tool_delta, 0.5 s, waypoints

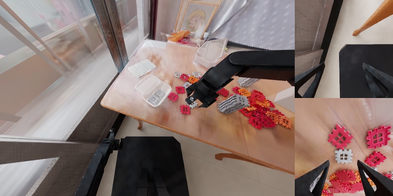R 249 383 208, 1 100 -1, -54 1 84, 73. L -241 716 33, 0 95 30, 100 0 -1, 99. Base. Camera 422, 0 86 50, 100 0 0

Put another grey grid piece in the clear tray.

R498499519501500504501 B500500500
